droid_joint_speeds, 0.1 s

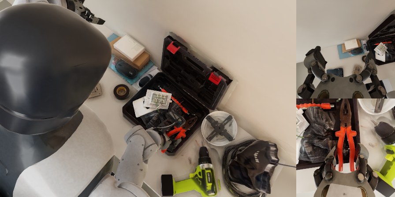R joints -100 -88 63 -118 -108 33 67, 347 -135 58, 59 -13 -80, -16 -99 5, 56. L joints 80 -52 -112 -124 38 -6 -77, 457 361 337, 78 -18 -60, -24 -97 -2, 121. Camera -3 -321 1211, 33 29 -90, 67 -74 0

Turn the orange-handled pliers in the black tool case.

[0.05, 0.29, 0.11, -0.28, 0.47, -0.56, 0.01, 0.87, 0.00, 0.00, 0.00, 0.00, 0.00, 0.00, 0.00, 0.00]
